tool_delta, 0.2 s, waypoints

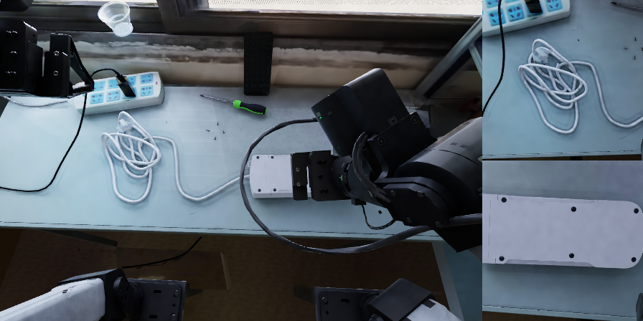R 136 388 156, -1 91 41, 100 -1 5, 98. L -258 247 230, 2 90 43, 100 1 -6, 98. Camera 554, -2 91 42, 100 2 0

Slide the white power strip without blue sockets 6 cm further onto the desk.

R493491513498501503500
